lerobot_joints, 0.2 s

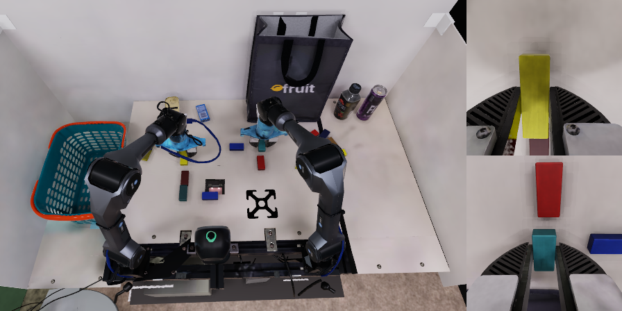R joints 21 115 -89 -2 62 23, 395 -141 37, 11 0 -99, 0 100 0, 26. L joints -24 107 -77 3 59 -25, 353 146 44, 12 0 -99, 0 -100 0, 26. Camera -158 -3 931, 49 -3 -87, -3 -100 2
{"right_j1.pos": 20.7, "right_j2.pos": 115.4, "right_j3.pos": -88.8, "right_j4.pos": -2.5, "right_j5.pos": 62.1, "right_j6.pos": 22.5, "right_grip.pos": 27, "left_j1.pos": -24.3, "left_j2.pos": 107.0, "left_j3.pos": -77.1, "left_j4.pos": 3.4, "left_j5.pos": 58.7, "left_j6.pos": -25.2, "left_grip.pos": 27}

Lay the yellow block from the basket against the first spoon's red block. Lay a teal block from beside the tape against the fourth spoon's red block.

{"right_j1.pos": 21.3, "right_j2.pos": 115.3, "right_j3.pos": -85.9, "right_j4.pos": -2.7, "right_j5.pos": 59.1, "right_j6.pos": 23.3, "right_grip.pos": 0, "left_j1.pos": -24.3, "left_j2.pos": 107.6, "left_j3.pos": -74.3, "left_j4.pos": 3.2, "left_j5.pos": 55.7, "left_j6.pos": -25.3, "left_grip.pos": 0}
